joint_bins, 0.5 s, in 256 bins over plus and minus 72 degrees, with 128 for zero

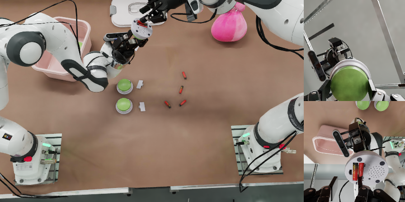R joints 25 -13 16 -122 63 132 95, 379 -16 465, -3 81 -59, -100 -2 2, 36. L joints -25 38 -18 -124 -134 51 104, 343 5 412, 1 -50 87, -39 80 46, 66. Camera -272 -23 1195, 39 -1 -92, -5 -100 -1

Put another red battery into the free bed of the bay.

127 128 129 128 128 128 128 109 128 128 128 128 128 128 128 83
